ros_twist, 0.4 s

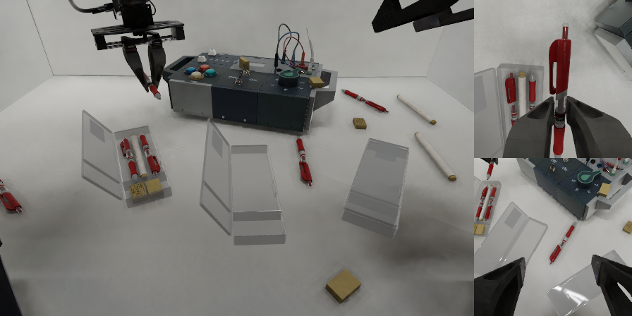R 211 -163 255, 60 41 -69, 49 -87 -9, 68. L 416 175 112, -1 -1 -100, 44 -90 0, 9. Camera -104 13 312, 81 0 -59, -1 -100 0

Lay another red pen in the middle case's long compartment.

right_twist: {linear: {x: 0.000, y: 0.000, z: 0.000}, angular: {x: 0.00, y: 0.00, z: 0.00}}
right_gripper: {position: 0.068}
left_twist: {linear: {x: -0.086, y: -0.087, z: 0.009}, angular: {x: -0.01, y: 0.00, z: -0.18}}
left_gripper: {position: 0.000}
